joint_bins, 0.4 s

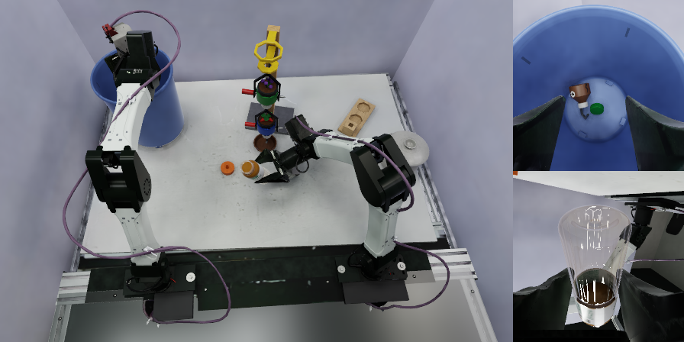R joints 27 113 67 -23 -60 104, 275 18 123, -23 86 -46, -93 -34 -16, 51. L joints -4 115 112 -29 -35 -19, 553 367 275, 73 54 -42, 60 -80 -1, 70. Camera -158 35 957, 47 -2 -88, -5 -100 0

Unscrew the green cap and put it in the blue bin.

128 128 128 128 128 128 29 137 119 149 85 141 125 198
